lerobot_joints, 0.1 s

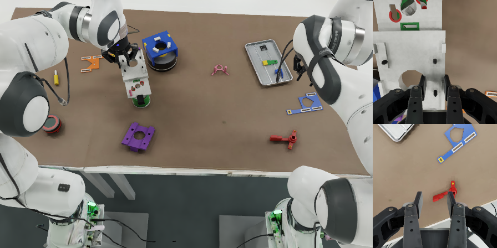R joints -25 -35 22 -139 13 107 18, 385 -385 247, 0 0 -100, -45 -89 0, 41. L joints -8 2 -12 -123 0 125 148, 519 255 123, -1 -1 -100, -27 96 0, 30. Camera -181 9 1031, 44 0 -90, 3 -100 2
{"right_j1.pos": -24.9, "right_j2.pos": -34.7, "right_j3.pos": 22.1, "right_j4.pos": -139.1, "right_j5.pos": 13.2, "right_j6.pos": 106.7, "right_j7.pos": 18.0, "right_grip.pos": 47, "left_j1.pos": -7.9, "left_j2.pos": 2.2, "left_j3.pos": -12.1, "left_j4.pos": -123.3, "left_j5.pos": -0.2, "left_j6.pos": 125.0, "left_j7.pos": 148.2, "left_grip.pos": 35}

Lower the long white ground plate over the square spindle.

{"right_j1.pos": -24.9, "right_j2.pos": -34.7, "right_j3.pos": 22.1, "right_j4.pos": -139.1, "right_j5.pos": 13.2, "right_j6.pos": 106.7, "right_j7.pos": 18.0, "right_grip.pos": 48, "left_j1.pos": -8.0, "left_j2.pos": 3.5, "left_j3.pos": -12.2, "left_j4.pos": -124.9, "left_j5.pos": 0.2, "left_j6.pos": 128.8, "left_j7.pos": 147.7, "left_grip.pos": 0}
